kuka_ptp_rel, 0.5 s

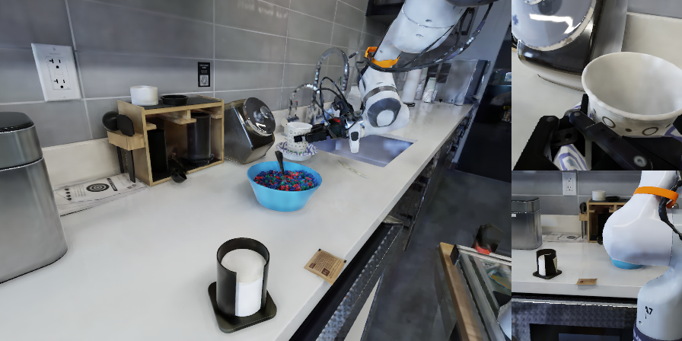R joints -17 31 -35 -118 112 107 40, 576 -381 74, 93 21 -31, 22 -97 0, 81. Camera 337 483 311, 37 -84 -39, -90 -42 6

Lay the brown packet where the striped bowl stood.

PTP_REL {A1 -1.96, A2 -2.73, A3 -1.85, A4 -3.70, A5 -3.55, A6 -2.45, A7 -1.31}
GRIP(88.0)
